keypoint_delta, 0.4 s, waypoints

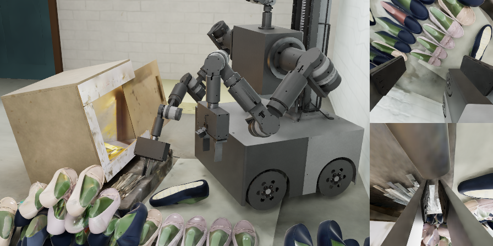R -180 890 1764, -24 88 -41, 86 0 -50, 14. L 90 585 1317, 0 100 -2, -36 2 93, 86. Camera 909, 0 34 94, 100 0 0

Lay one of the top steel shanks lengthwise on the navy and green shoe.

R498500494502500498494501502
